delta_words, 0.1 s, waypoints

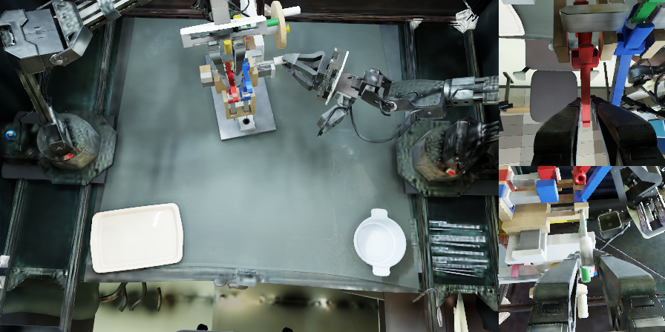R 72 686 411, -94 0 33, 1 -100 1, 12. L -38 650 345, 13 73 -67, 98 0 20, 8. Camera 972, -1 96 27, 100 1 0

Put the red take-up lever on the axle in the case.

R right 0 tipaway 0 close 12 L left 1 down 2 away 2 tipaway 0 close 8
